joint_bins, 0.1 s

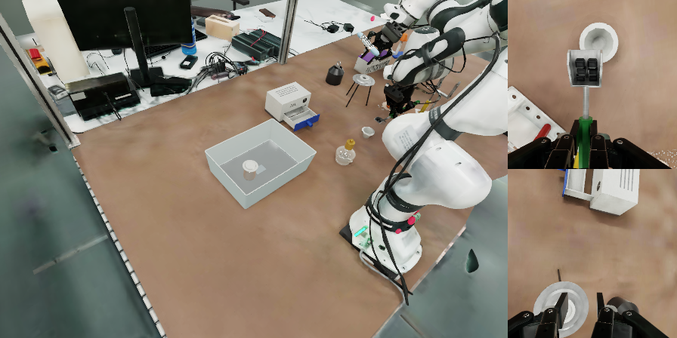R joints 56 21 -9 -106 -4 149 -42, 495 7 239, 32 24 -92, 94 4 34, 37. L joints -107 22 47 -129 -43 143 -106, 264 45 105, -7 -14 -99, 98 -20 -4, 16. Camera -57 1133 788, 48 -45 -76, -62 -78 7

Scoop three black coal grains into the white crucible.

128 128 128 128 128 128 128 108 128 128 128 128 129 127 127 0
